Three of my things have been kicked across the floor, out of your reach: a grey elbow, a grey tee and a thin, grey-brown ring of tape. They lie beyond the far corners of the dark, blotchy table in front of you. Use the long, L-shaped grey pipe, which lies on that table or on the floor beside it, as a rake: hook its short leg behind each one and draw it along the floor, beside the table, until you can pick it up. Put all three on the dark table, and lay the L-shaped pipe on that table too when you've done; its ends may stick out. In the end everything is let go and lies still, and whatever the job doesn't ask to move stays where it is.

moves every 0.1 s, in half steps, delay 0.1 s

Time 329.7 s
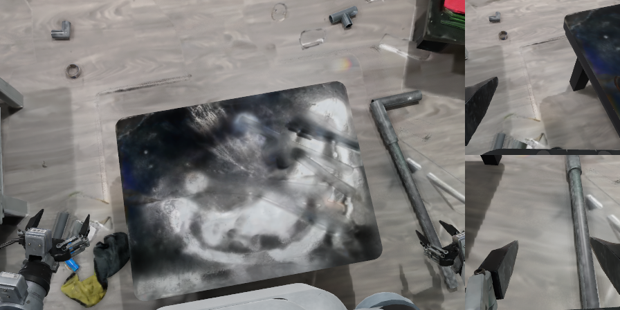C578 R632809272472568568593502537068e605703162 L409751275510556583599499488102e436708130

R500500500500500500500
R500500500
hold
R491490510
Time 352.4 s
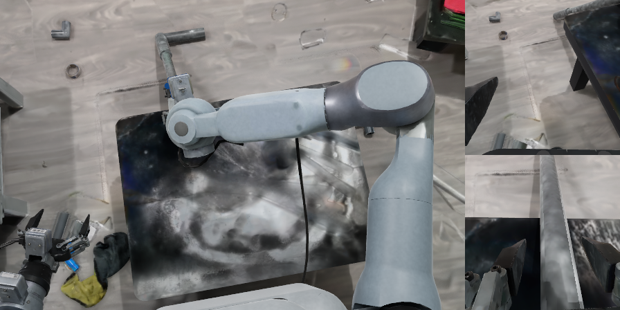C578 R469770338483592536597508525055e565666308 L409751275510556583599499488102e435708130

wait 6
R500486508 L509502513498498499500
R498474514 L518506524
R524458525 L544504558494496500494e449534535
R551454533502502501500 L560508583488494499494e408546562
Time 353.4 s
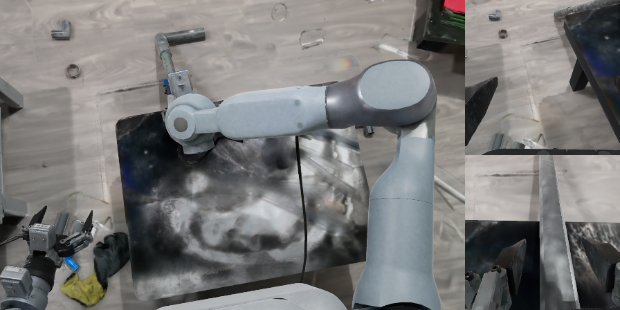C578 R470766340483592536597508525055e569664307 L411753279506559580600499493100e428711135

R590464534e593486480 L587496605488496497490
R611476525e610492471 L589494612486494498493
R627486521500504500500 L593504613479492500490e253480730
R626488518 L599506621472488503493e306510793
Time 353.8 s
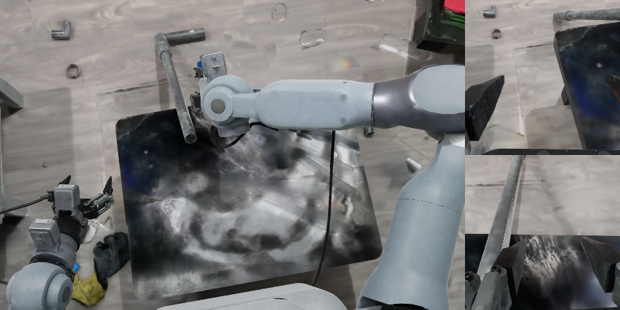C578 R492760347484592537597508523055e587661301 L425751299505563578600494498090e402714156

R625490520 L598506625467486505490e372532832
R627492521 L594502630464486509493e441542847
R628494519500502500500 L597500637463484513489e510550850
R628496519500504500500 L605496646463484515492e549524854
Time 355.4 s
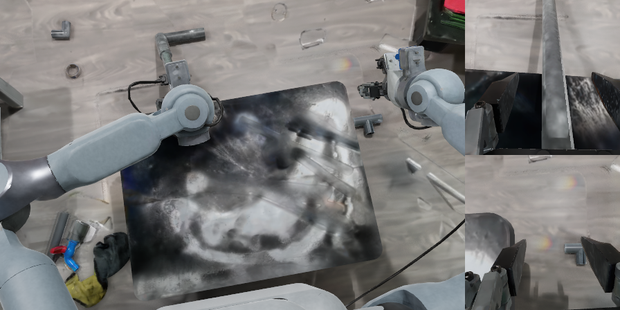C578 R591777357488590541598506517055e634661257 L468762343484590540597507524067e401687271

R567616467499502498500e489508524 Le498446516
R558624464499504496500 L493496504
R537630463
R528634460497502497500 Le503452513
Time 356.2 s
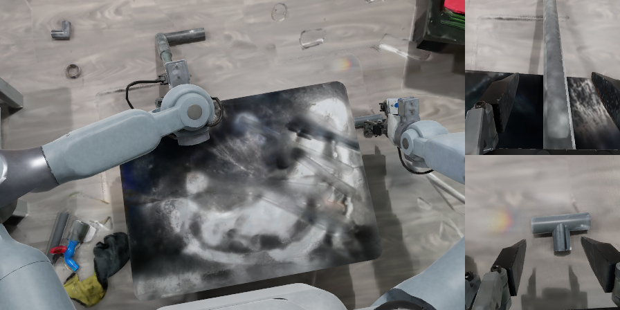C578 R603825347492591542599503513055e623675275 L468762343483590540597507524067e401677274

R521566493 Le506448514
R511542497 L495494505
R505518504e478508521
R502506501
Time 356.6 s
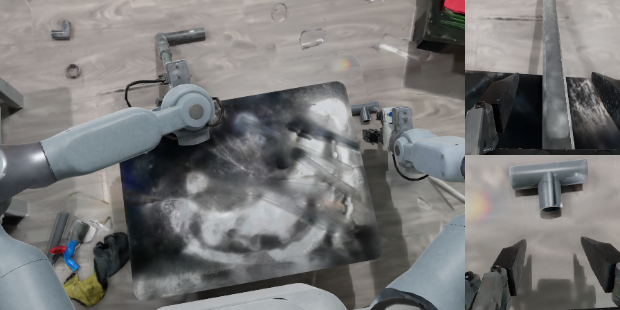C578 R606835346494591540599501512055e616681281 L468762343483590540597507524067e401673275

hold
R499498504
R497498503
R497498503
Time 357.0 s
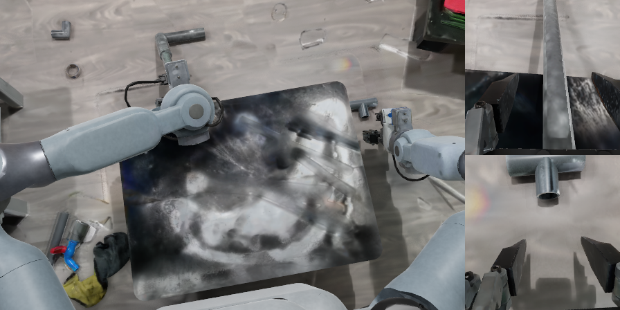C578 R607835346494591540599501512055e615682282 L468762343483590540597507524067e401672275

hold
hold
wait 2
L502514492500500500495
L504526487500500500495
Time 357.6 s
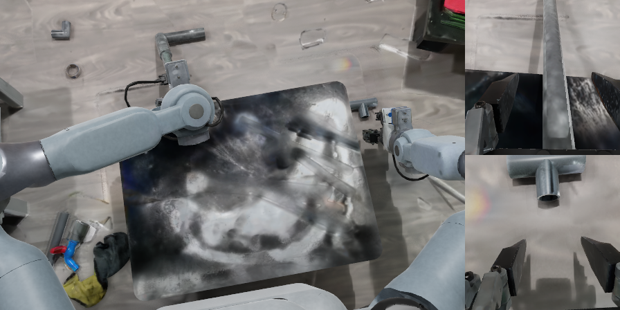C578 R606835346494591541599501512055e615681282 L468762343483590540597507524066e402672275

L507542475499500502489
L509550469499502502491e509504507
L508542473498502499492e509494507
L500526484
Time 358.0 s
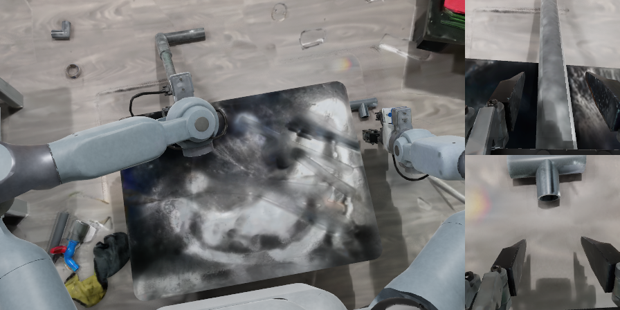C578 R606835346494591541599501512055e615681282 L469771338484590540597507524055e403673276

L499506496500500500460
L501502496500500500460
L501502498500500500460e505486505
L501502498499500502474e505486505
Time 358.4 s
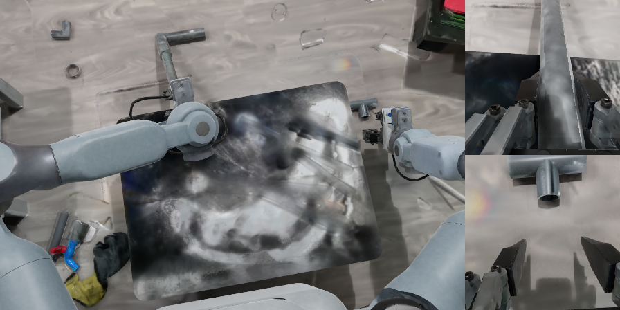C578 R606835346494591541599501512055e615681282 L469771338484590540597507525028e403672276

L501500498499502502473
L501500498500500500473
hold
hold
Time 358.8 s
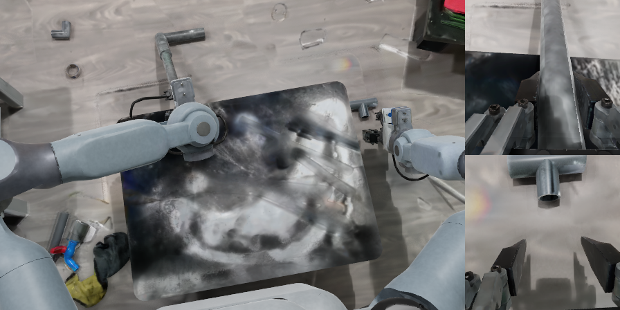C578 R606835346494591541599501512055e615681282 L469771338483590540597507524028e404671276

hold
L498492506
L494484513
L486460534
L478438550504500501490
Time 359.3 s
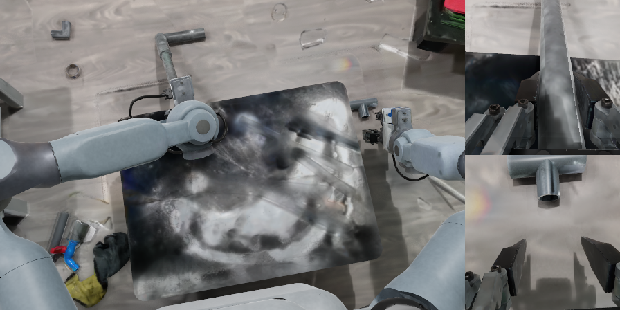C578 R606835346494591541599501512055e615681282 L468769339483591538597508523028e401669275

L435438525515502500490
L399452484521502500490
L374480454512500501490
L383492457506500502490
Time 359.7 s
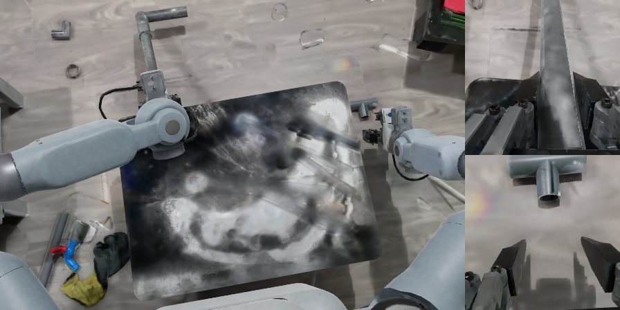C578 R606835346494591541599501512055e615681282 L451760339483587547597506524028e389665264

L374494469
L371498472504496501490e424512392
L370500474502494501490e434520388
L375504471500494500490
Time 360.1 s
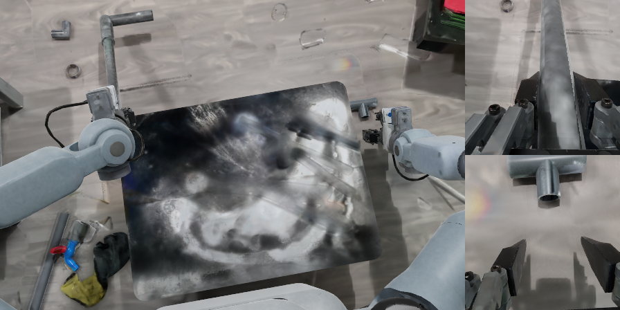C578 R606835346494591541599501512055e615681282 L424760333481585548596507526028e374664243

L373504473500494500490
L368502474
L370500474501494502490
L374498475501494502490e480510407
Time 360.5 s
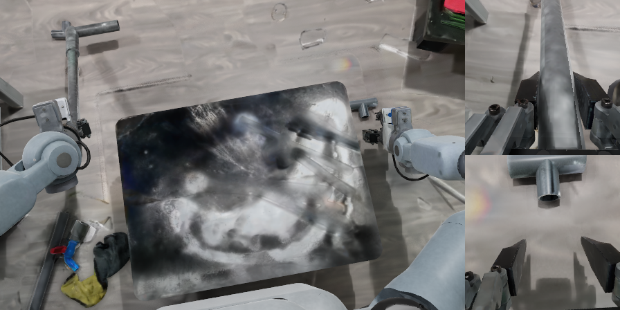C578 R606835346494591541599501512055e615681282 L399762326480586548596507528028e366665224

L400498480e486512423
L416498483
L447498489
L462496494
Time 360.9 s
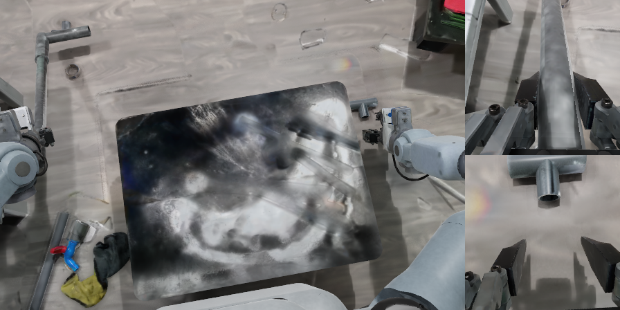C578 R606835346494591541599501512055e615681282 L383762322479586547595507529028e364665211

L484496500
L491496502
L495496503
L495496503
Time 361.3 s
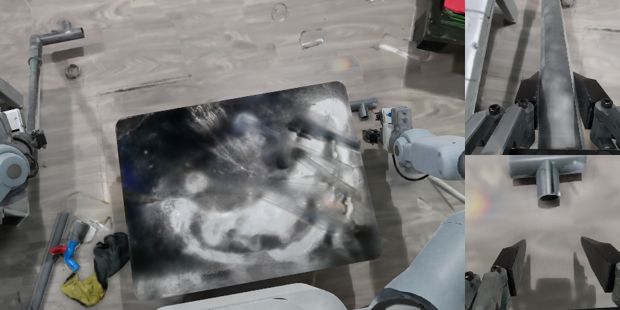C578 R606835346494591541599501512055e615681282 L381762322479586547595507529028e364665209

L497496503
L499496504
L499496504
hold
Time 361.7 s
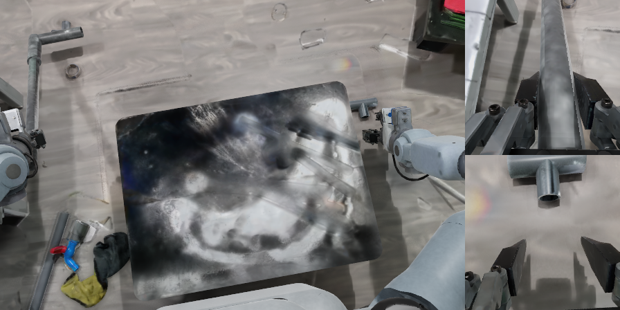C578 R606835346494591541599501512055e615681282 L381762322479585547595507529028e364665209

hold
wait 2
L501514496
L503530490
L505564476
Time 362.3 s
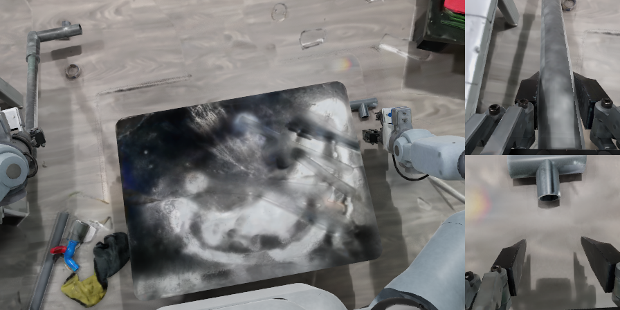C578 R606835346494591541599501512055e615681282 L381763322479585549595507530028e364666210

L507590469
L508602463497498497490
L507604460
L504572443
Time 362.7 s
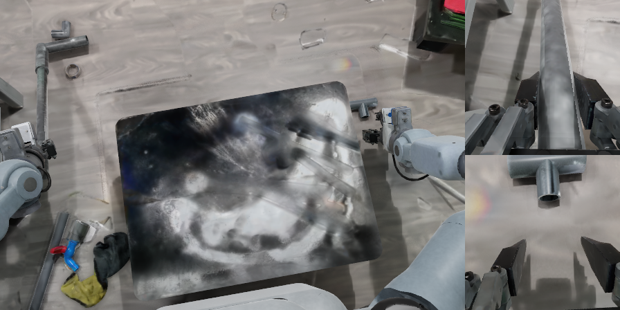C578 R606835346494591541599501512055e615681282 L382780318479585549595506530028e364668210

L503542424496502501490e498508456
L504514410494504498490e497496429
L509506401493504496490
L510498399492504498490
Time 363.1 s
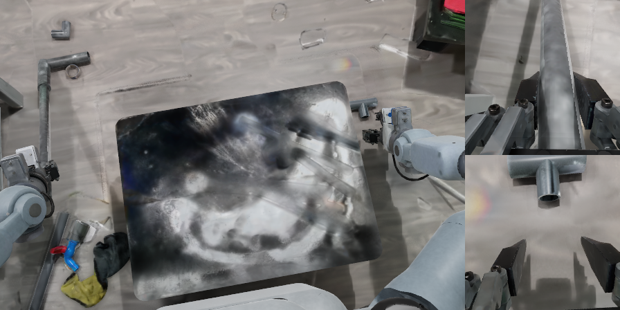C578 R606835346494591541599501512055e615681282 L381783303480585548596507529028e364667201

L512496397494504498490
L513494394495504496490
L512494391493504496490
L512492391492506498490
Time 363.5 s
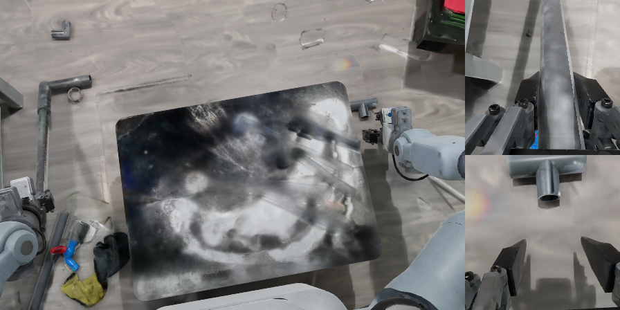C578 R606835346494591541599501512055e615681282 L382781284481587546596507526028e366661184

L512492389494506498490
L511492385494504498490
L511492387493502496490e534430437
L512490389493504496490e537422450
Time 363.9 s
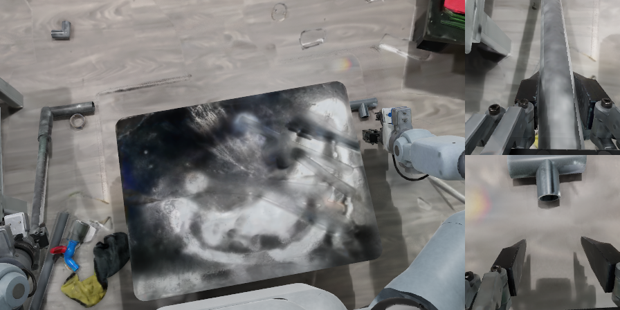C578 R606835346494591541599501512055e615681282 L383778263484588544597507523028e372651168

L508490388492506498490
L507490386492504498490
L509490386494502498490
L508492388494502498490
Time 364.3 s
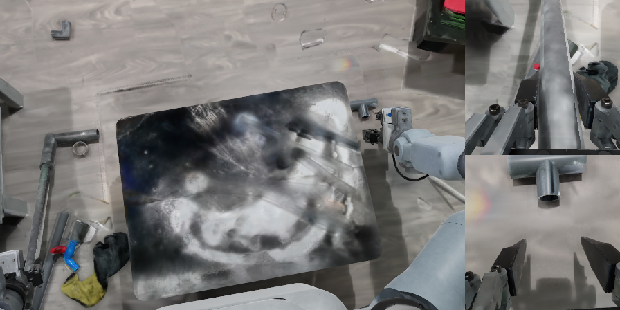C578 R606835346494591541599501512055e615681282 L383775243485590542598507519028e381636159

L511492387492502498490e541422493
L508492398492502498490e534428505
L509494407492502498490
L506496435
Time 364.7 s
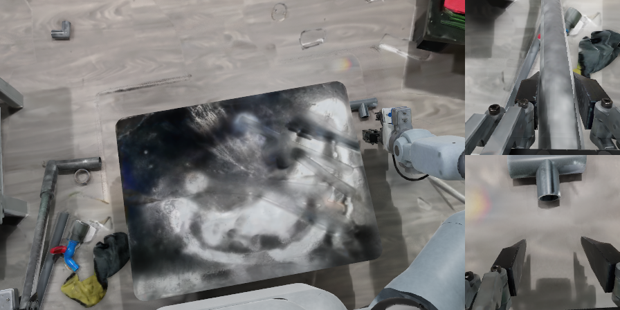C578 R606835346494591541599501512055e615681282 L384773224487591540598507516028e388624156

L504498455
L501488488
L498478508
L494448544
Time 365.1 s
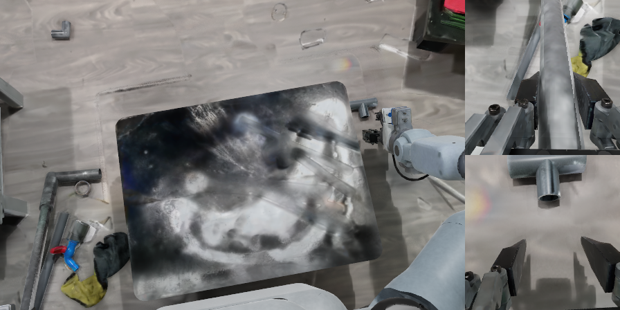C578 R606835346494591541599501512055e615681282 L383770221487591538598507517028e393620155

L490426566
L501426600510504501490e516480500
L516442614519506499490e494502507
L529456620522506496490
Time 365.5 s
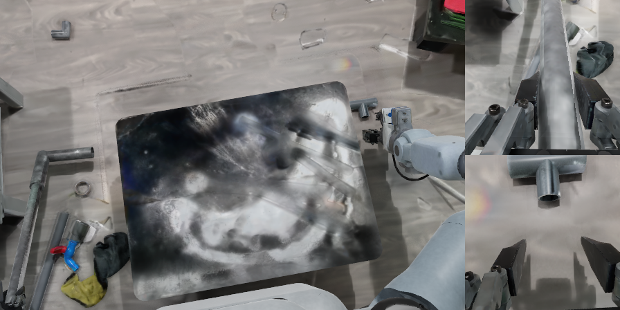C578 R606835346494591541599501512055e615681282 L383758238488589544599505516028e395618154

L524462621522504496490
L521466626519504497490
L518470628518504497490
L511476630515502498490e435558546
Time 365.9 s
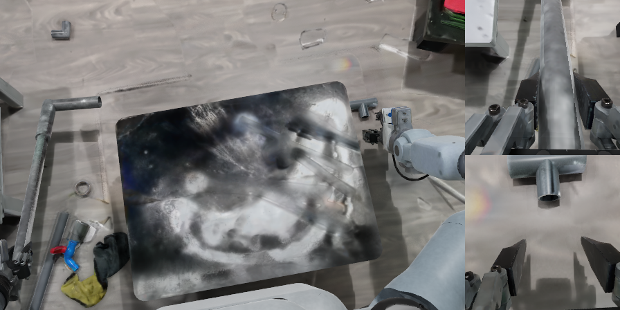C578 R606835346494591541599501512055e615681282 L388751263492583555599500514028e386627157

L503482630513502497490e433560560
L497490628509502498490
L489496628
L484498631502498501490
